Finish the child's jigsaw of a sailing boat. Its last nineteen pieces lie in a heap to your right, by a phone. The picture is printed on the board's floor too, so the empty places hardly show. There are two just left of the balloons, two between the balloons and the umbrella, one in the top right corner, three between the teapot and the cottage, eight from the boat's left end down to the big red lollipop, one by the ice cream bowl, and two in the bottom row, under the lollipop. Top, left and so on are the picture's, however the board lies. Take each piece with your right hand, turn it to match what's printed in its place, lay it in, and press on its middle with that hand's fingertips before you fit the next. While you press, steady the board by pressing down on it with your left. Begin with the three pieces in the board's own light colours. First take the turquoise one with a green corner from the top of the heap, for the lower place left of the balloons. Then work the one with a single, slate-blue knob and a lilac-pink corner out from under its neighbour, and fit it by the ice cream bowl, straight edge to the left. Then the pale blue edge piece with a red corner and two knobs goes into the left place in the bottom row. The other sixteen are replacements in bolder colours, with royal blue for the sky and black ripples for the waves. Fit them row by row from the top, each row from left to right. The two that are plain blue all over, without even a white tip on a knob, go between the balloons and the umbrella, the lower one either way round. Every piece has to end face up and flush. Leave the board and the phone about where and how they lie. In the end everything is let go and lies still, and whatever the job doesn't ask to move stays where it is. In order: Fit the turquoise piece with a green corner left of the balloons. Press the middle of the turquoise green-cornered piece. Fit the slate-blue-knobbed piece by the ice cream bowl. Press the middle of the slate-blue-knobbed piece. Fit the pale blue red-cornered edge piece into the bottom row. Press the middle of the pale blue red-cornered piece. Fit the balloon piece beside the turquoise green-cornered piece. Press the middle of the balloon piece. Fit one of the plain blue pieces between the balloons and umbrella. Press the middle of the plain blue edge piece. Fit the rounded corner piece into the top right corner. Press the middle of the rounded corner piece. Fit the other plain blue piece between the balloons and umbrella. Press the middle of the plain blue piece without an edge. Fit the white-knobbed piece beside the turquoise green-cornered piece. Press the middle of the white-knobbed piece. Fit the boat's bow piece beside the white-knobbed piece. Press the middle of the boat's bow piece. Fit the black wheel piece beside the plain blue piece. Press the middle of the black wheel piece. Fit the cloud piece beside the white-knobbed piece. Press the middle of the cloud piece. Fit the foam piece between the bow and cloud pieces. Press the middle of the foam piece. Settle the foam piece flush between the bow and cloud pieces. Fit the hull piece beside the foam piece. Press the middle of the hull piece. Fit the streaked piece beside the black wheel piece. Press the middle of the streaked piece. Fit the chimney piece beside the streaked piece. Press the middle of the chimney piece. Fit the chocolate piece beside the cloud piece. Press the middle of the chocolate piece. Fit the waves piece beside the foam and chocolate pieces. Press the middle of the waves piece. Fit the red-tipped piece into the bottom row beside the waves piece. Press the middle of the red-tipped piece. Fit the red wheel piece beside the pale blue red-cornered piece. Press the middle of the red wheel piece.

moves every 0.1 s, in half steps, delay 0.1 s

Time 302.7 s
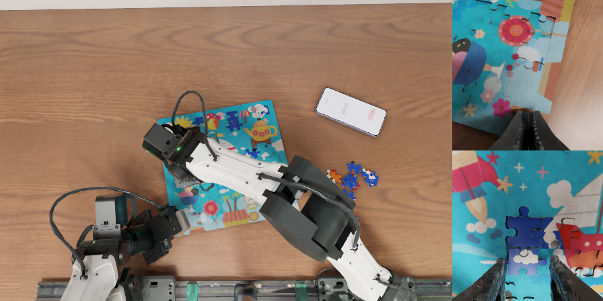C571 R484718312501598519597495524036 L472719277559575528544499410000

R578436499506492508500 L489522477489498509500
R581444497506492506500 L489522477489498509500
R579450497506490506500 L489522477489498509500
R580454495506490506500 L489522477489498509500
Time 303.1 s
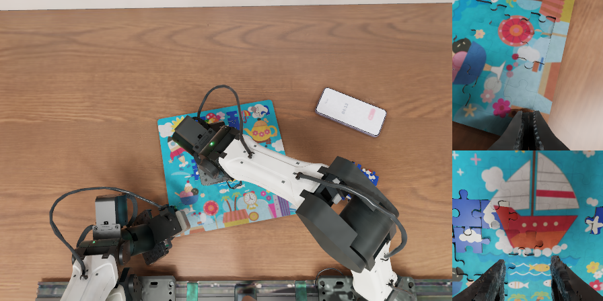C571 R498713312500598519597495525036 L472719277559575528544499410000

R552458496506492506500 L489522477489498509500
R552460496506492506500 L489522477489498509500
R561464495506490506500 L489522477489498509500
R580466495506492506500 L489522477489498509500
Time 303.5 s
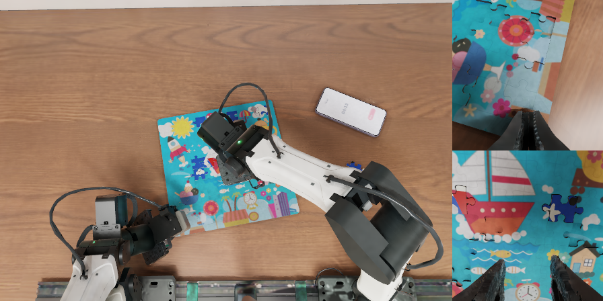C571 R509711312500598518596495528036 L472719277559575528544499410000

R583464498506490506500 L489522477489498509500
R582468495507490504500 L489522477489498509500
R580470493507488504500 L489522477489498509500
R580474493507488504500 L489522477489498509500
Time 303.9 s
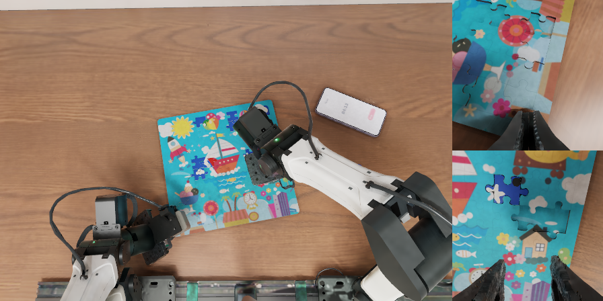C571 R524710312500598517596495529036 L472719277559575528544499410000

R580476493507486504500 L489522477489498509500
R580480493507486504500 L490522478489498509500
R549480493507488504500 L489522477489498509500
R549482493507488504500 L488522479489498509500
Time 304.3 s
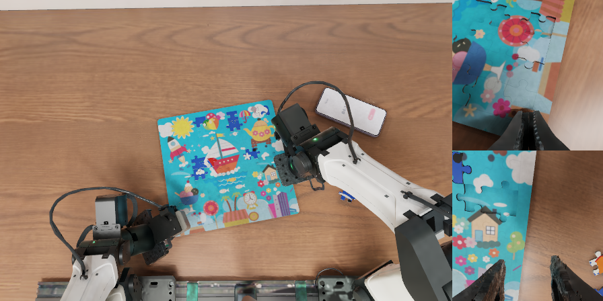C571 R539709311500599517595495531036 L472719277559575528544499410000

R559484492507488504500 L488522479489498509500
R578486492508488503500 L489522477489498509500
R550484496509488503500 L489522477489498509500
R546488494508486503500 L489522477489498509500
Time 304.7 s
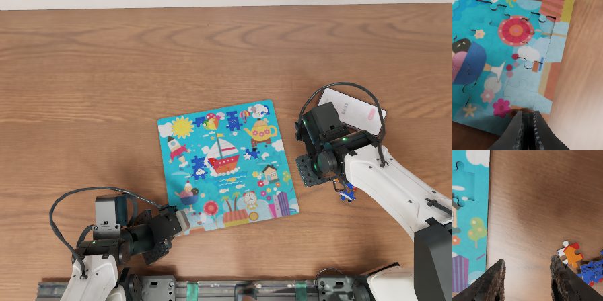C571 R550709311499599516594495532036 L472719277559575528544499410000

R557492494508486503500 L489522477489498509500
R577494492508488503500 L489522477489498509500
R549490493508488503500 L489522477489498509500
R544492494508486503500 L489522477489498509500
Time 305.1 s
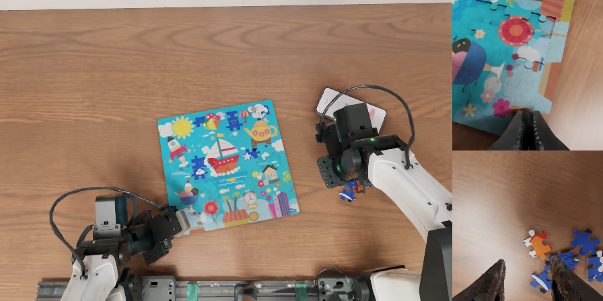C571 R562710310499599516594496534036 L472719277559575528544499410000

R552496494508486503500 L489522477489498509500
R572500492508488501500 L489522477489498509500
R544496494508486501500 L489522477489498509500
R538498494508484501500 L489522477489498509500
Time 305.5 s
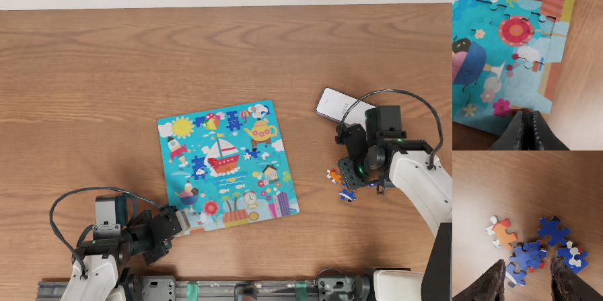C571 R572712310498599515593496536036 L472719277559575528544499410000

R535502495508486501500 L489522477489498509500
R540508494508488501500 L489522477489498509500
R530510491504488501500 L489522477489498509500
R516508489502490501500 L489522477489498509500
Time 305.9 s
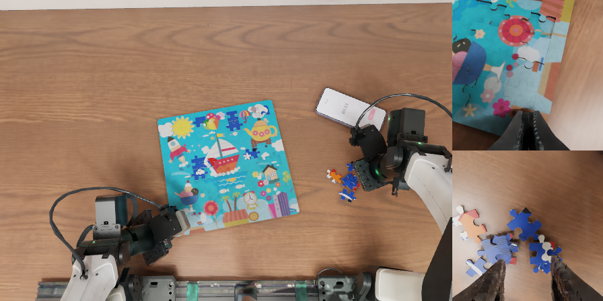C571 R580713311498598518592495539036 L472719277559575528544499410000

R511510491502490501500 L489522477489498509500
R509510492504490501500 L489522477489498509500
R509512491502492501500 L489522477489498509500
R506510489502492501500 L489522477489498509500
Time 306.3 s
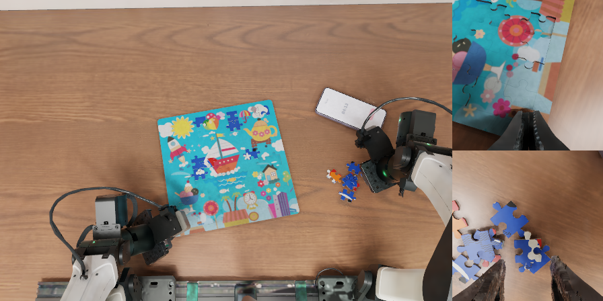C571 R584715310498598518591494542036 L472719277559575528544499410000

R501506492504494501500 L489522477489498509500
R496508492 L489522477489498509500
R492510491 L489522477489498509500
R491512491 L489522477489498509500
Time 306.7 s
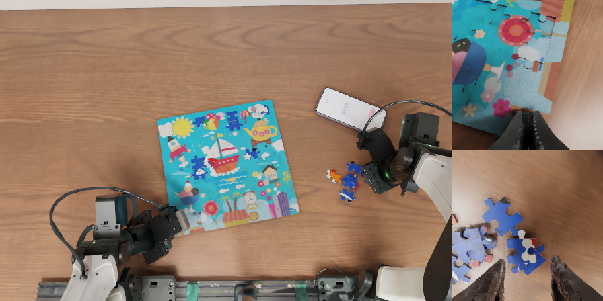C571 R585716310498598518590493544036 L472719277559575528544499410000

R491510489 L489522477489498509500
R492504491 L489522477489498509500
R492500491 L489522477489498509500
R492500493 L489522477489498509500
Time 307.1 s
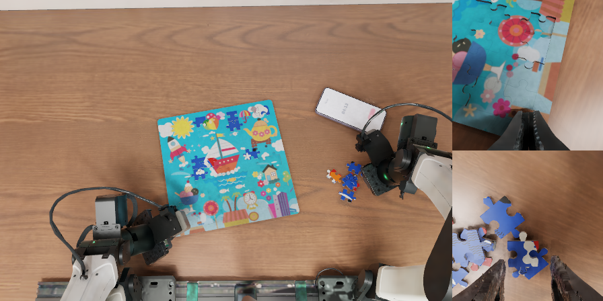C571 R585718310498598518590494544036 L472719277559575528544499410000

R494498494 L489522477489498509500
R492498493 L489522477489498509500
R494496494 L489522477489498509500
R496494499 L489522477489498509500
R499490504 L489522477489498509500
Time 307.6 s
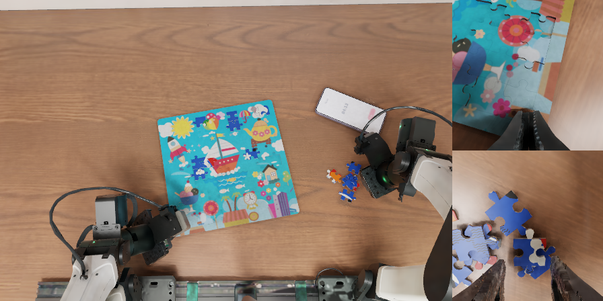C571 R584719308497598517590495544036 L472719277559575528544499410000

R500490506 L489522477489498509500
R501494504 L489522477489498509500
L489522477489498509500
L489522477489498509500
